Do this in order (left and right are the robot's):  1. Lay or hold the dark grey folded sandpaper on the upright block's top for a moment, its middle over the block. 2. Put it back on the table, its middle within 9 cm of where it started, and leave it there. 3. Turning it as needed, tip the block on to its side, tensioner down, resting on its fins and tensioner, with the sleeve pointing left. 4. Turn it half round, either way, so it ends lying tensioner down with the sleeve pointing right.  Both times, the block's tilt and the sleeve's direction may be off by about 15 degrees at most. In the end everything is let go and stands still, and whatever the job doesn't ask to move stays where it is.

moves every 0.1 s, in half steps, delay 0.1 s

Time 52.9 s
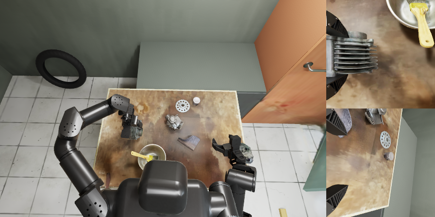C564 R586776338482559579597500522094e581764217 L454791354499600499401499511074e402689310

L500498500500500500519
L496502498500500500511
hold
hold
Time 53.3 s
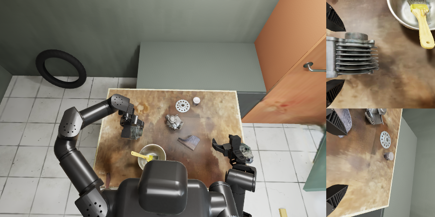C564 R586776338482559579597500522094e581764217 L454790355500600500401500511095e402689310

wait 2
L500476500
L500452500
L500416504
L502394502
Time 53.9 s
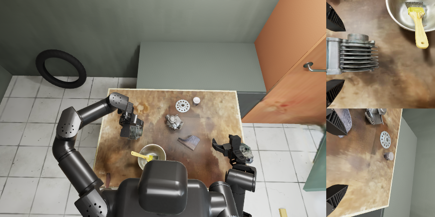C564 R586776338482559579597500522094e581764217 L454784354499600499401499511095e401687309

L502430506
L502478506
hold
hold
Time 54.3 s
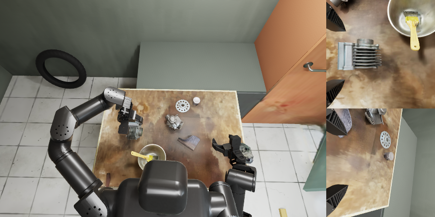C564 R586776338482559579597500522094e581764217 L454773355500600500401500511095e400681307

hold
hold
hold
hold
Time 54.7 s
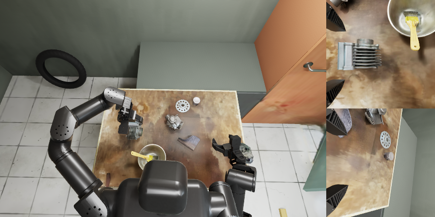C564 R586776338482559579597500522094e581764217 L454773355500600500401500511095e400681307

hold
hold
hold
hold
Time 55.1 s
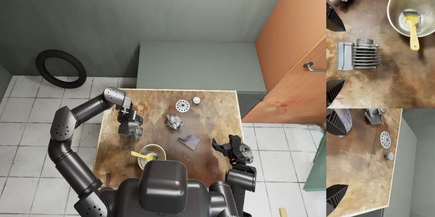C564 R586776338482559579597500522094e581764217 L454773355500600500401500511095e400681307

hold
hold
hold
hold
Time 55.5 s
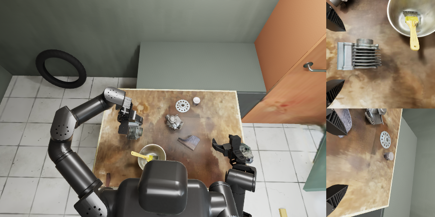C564 R586776338482559579597500522094e581764217 L454773355500600500401500511095e400681307

done
